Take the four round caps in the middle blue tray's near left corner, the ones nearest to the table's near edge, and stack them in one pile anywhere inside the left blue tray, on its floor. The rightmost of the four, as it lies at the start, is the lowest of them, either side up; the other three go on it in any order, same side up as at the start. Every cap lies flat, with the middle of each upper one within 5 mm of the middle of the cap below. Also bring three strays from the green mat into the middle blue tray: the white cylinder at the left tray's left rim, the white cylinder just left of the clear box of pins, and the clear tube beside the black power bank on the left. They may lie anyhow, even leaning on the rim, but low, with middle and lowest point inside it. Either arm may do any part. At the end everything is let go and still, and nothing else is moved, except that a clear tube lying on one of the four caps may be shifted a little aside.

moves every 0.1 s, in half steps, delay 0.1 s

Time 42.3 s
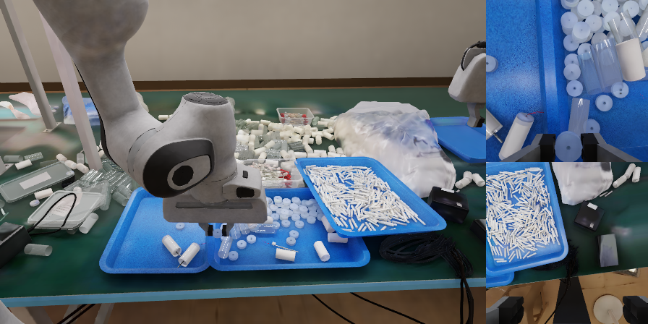C531 R613546362500600497600500492078e606458249 L488605357501600503600499496020e441460315

L428520560
L440518551
L440524551
L445528547
L448530546
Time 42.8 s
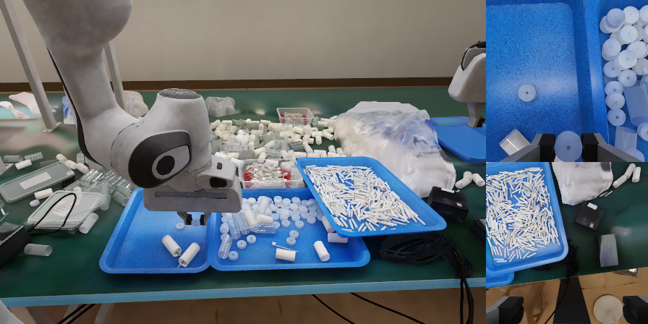C531 R613546362500600497600500492078e606458249 L475606367500600503600500495020e438461320

L460530537
L468536532
L475538527
L479540525
L480538523
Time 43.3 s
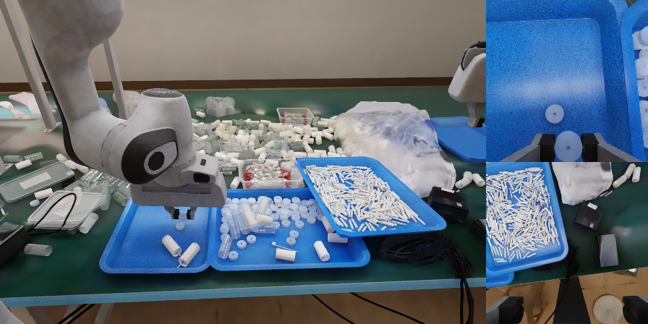C531 R613546362500600497600500492078e606458249 L467608373501600503600499495020e436461325

L485536521
L492532518
L498534515
L504536514
L504540514
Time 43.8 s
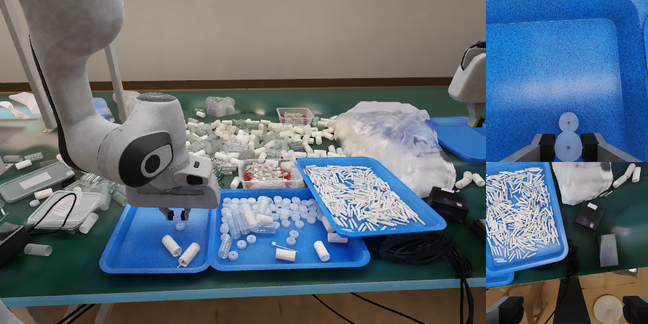C531 R613546362500600497600500492078e606458249 L464611374501600503600500495020e437463328

L505542515
L505538515
L507534516
L507528516
L508524514
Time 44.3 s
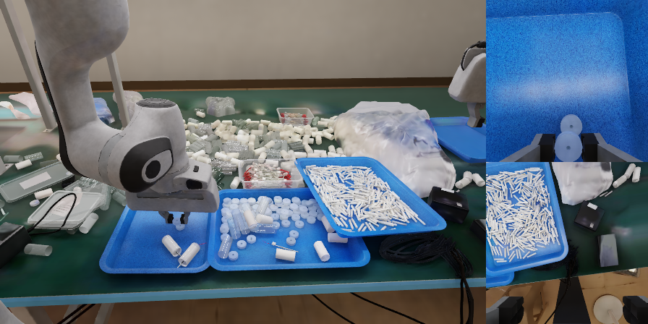C531 R613546362500600497600500492078e606458249 L463613374500600503600500495020e438464330

L508524514
L508522514
L506522513
L504518509
L502512504
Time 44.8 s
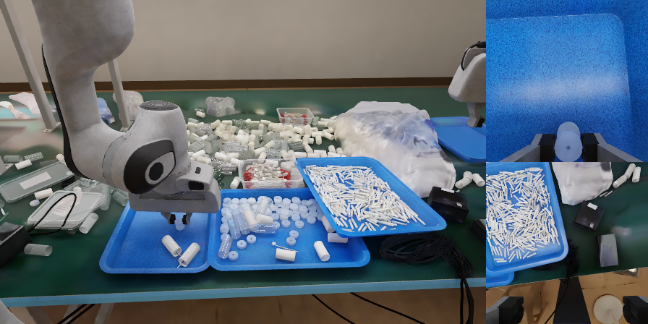C531 R613546362500600497600500492078e606458249 L464615376500600504600500495020e439466332

L502504501
hold
L499492497
L499492497
L499492497
L499492497
L499492497
L499492497
L499492497
L499494497
L499494497
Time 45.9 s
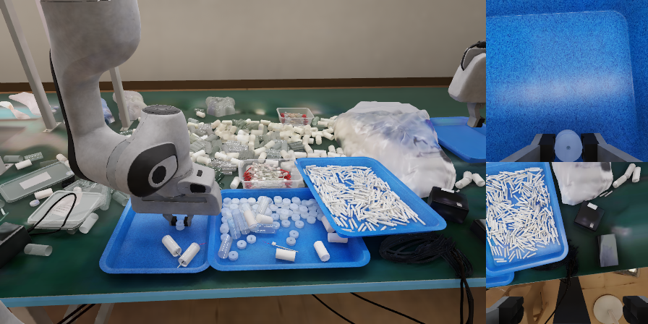C531 R613546362500600497600500492078e606458249 L465617377500600504600500495020e441467334

L498496496
L496496495
L497498494
L497500494
L498500496
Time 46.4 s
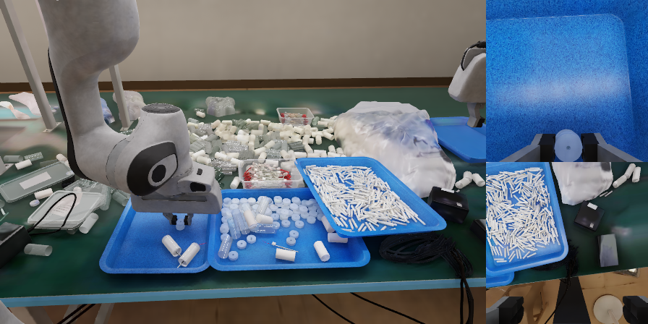C531 R613546362500600497600500492078e606458249 L465616377501600504600500495020e440467334

hold
hold
hold
hold
L500498500499500502514
L500498500499500502512
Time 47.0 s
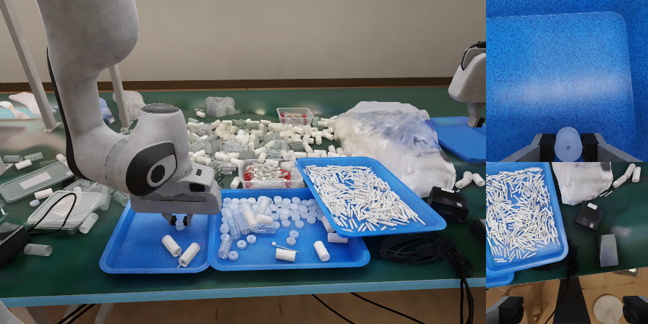C531 R613546362500600497600500492078e606458249 L464616376500600504600500495022e440467333

L500492500499500502507
L500488500
L504472498
L506456497
L529454478500484500500
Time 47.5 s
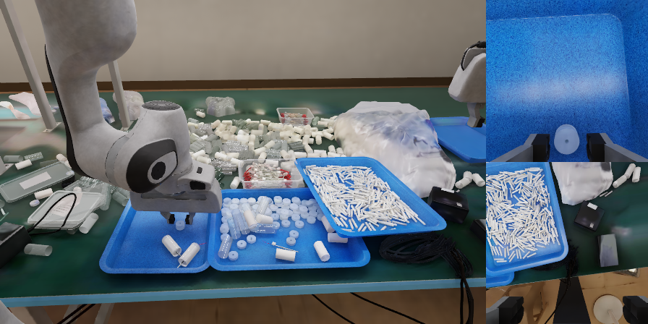C531 R613546362500600497600500492078e606458249 L465614376500600503600500495029e439466331

L549456459500468500500
L544470461500472500500
L552486454502466501500
L555498453502458501500
L541504466502464501500
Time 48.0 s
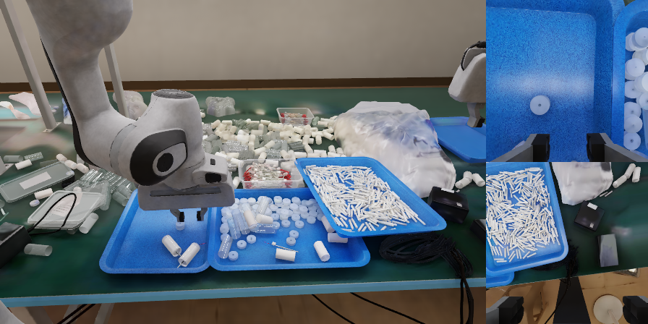C531 R613546362500600497600500492078e606458249 L473608370500600503600499510029e439462322

L550506462501460503500
L557508461501456503500
L546508473501462503500
L556508472502462501500
L557510478502462501500
